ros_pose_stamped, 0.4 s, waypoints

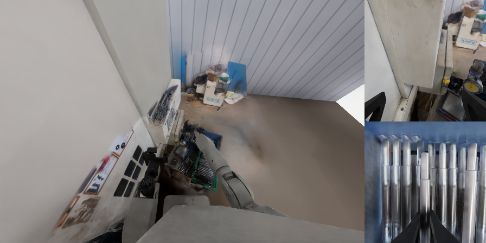R 624 -108 76, 29 -11 -95, -37 -93 0, 11. L 398 204 396, 94 0 -34, 0 -100 1, 89. Base. Camera 158 60 995, 60 0 -80, 0 -100 1
right_pose: {position: {x: 0.6237, y: -0.1076, z: 0.0757}, orientation: {x: 0.970, y: -0.185, z: 0.153, w: 0.029}}
right_gripper: {position: 0.0114}
left_pose: {position: {x: 0.3978, y: 0.2044, z: 0.3959}, orientation: {x: 0.817, y: 0.004, z: 0.576, w: 0.005}}
left_gripper: {position: 0.0893}
base: {forward: 0.0000, left: 0.0000, turn_left: 0.000}

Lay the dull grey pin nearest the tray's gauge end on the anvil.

right_pose: {position: {x: 0.6353, y: -0.1001, z: 0.1894}, orientation: {x: 0.955, y: -0.108, z: 0.273, w: 0.039}}
right_gripper: {position: 0.0000}
left_pose: {position: {x: 0.3978, y: 0.2044, z: 0.3957}, orientation: {x: 0.818, y: 0.004, z: 0.575, w: 0.005}}
left_gripper: {position: 0.0892}
base: {forward: -0.0001, left: -0.0002, turn_left: 0.000}
